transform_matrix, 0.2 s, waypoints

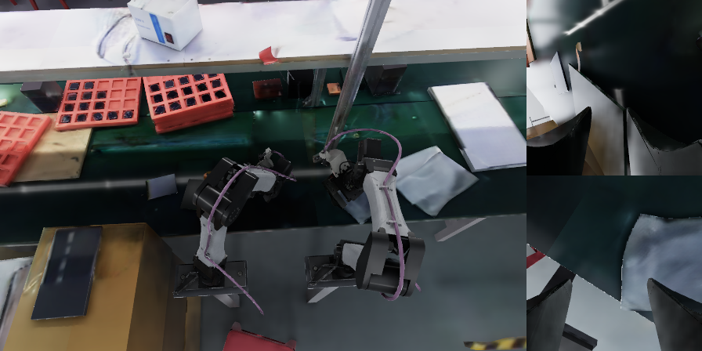R 208 -220 96, 32 27 -91, 62 -79 -1, 72. L 308 137 28, 58 62 -52, -17 -54 -83, 32. Camera -173 44 943, 49 -2 -87, -6 -100 -1
right matrix: 0.718 0.617 0.323 0.208 0.557 -0.787 0.266 -0.220 0.418 -0.012 -0.908 0.096; gripper: 0.072
left matrix: 0.794 -0.171 0.583 0.308 -0.571 -0.537 0.621 0.137 0.207 -0.826 -0.524 0.028; gripper: 0.032

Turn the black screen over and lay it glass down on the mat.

right matrix: 0.718 0.616 0.323 0.208 0.556 -0.787 0.266 -0.220 0.418 -0.012 -0.908 0.096
left matrix: 0.802 -0.116 0.586 0.302 -0.538 -0.566 0.625 0.122 0.259 -0.816 -0.516 0.025
